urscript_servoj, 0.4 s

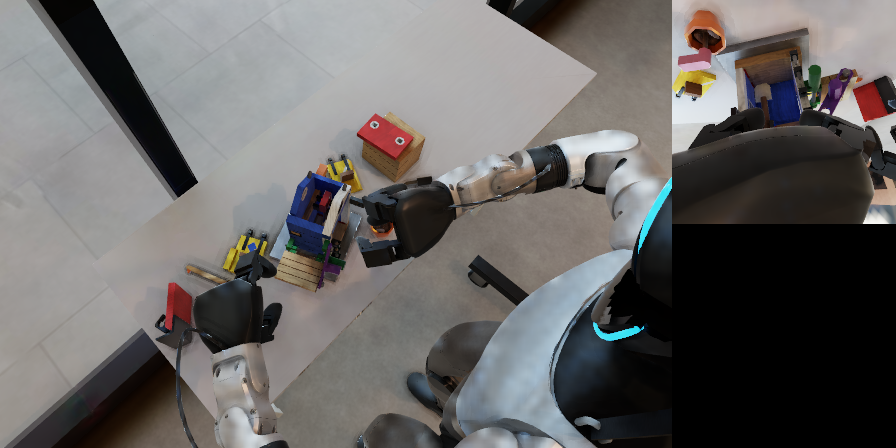R joints -34 -57 56 -17 -83 -5 -26, 273 -24 134, 62 29 -73, -25 96 16, 31, tips -21 67 130, -22 105 124, -51 43 53. L joints -26 55 -36 13 9 -22 12, 315 129 125, 5 -64 -76, 71 -51 48, 38, tips 20 56 128, 17 96 125, 47 33 51. Camera 134 191 719, 28 -30 -91, -73 -68 0
servoj([-0.5917, -0.9874, 0.9712, -0.3042, -1.4499, -0.0824, -0.4618]) # right
rq_move(175) # right
set_thumb([-0.021, 0.067, 0.130]) # right
set_index([-0.022, 0.105, 0.124]) # right
set_middle([-0.051, 0.043, 0.053]) # right
servoj([-0.4457, 0.9636, -0.6332, 0.2282, 0.1549, -0.3814, 0.2044]) # left
rq_move(156) # left
set_thumb([0.020, 0.056, 0.128]) # left
set_index([0.017, 0.096, 0.125]) # left
set_middle([0.047, 0.033, 0.051]) # left

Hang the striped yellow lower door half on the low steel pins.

servoj([-0.5726, -1.1530, 0.8478, -0.2699, -1.2288, -0.0979, -0.4325]) # right
rq_move(147) # right
set_thumb([-0.021, 0.065, 0.130]) # right
set_index([-0.022, 0.106, 0.124]) # right
servoj([-0.6969, 0.9702, -0.6401, 0.6093, -0.7039, -0.4437, -0.8182]) # left
rq_move(83) # left
set_thumb([0.021, 0.046, 0.129]) # left
set_index([0.019, 0.104, 0.127]) # left
